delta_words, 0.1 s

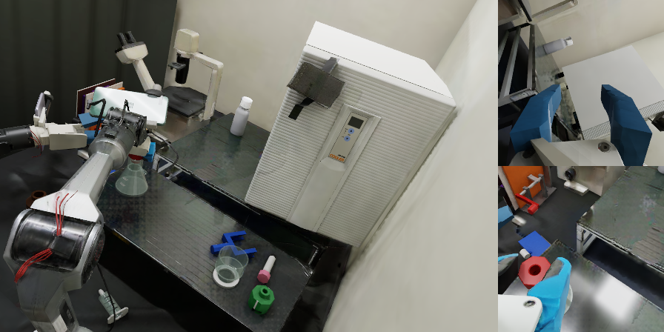R -147 512 785, -7 63 77, 100 0 9, 35. L -247 519 893, 79 -15 59, 7 -94 -34, 51. Camera 786, 15 51 85, 96 -29 0

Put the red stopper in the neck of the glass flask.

R up 1 near 2 open 16 L right 0 tipaway 0 open 1
